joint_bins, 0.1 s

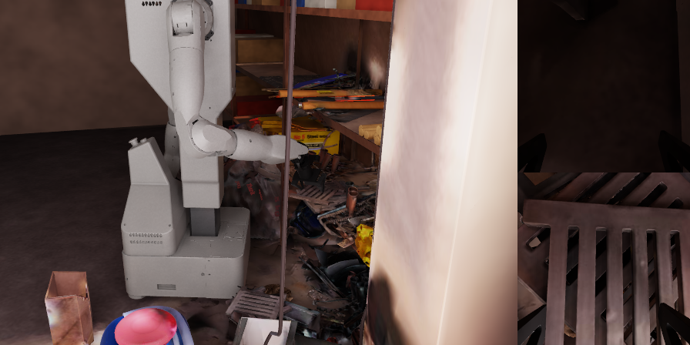R joints -6 -36 45 93 -2 -37 24, 462 -93 490, 33 40 -86, 87 -48 11, 87. L joints -25 17 -40 -17 48 -41 8, -135 360 161, 49 1 -87, 0 -100 -1, 89. Torso joints -442. Base. Head -18 71. Camera 329 -1913 1222, -4 94 -34, 100 5 0

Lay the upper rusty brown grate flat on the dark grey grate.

128 128 128 127 128 129 129 235 128 128 128 129 128 128 129 253 128 128 128 128 128 128
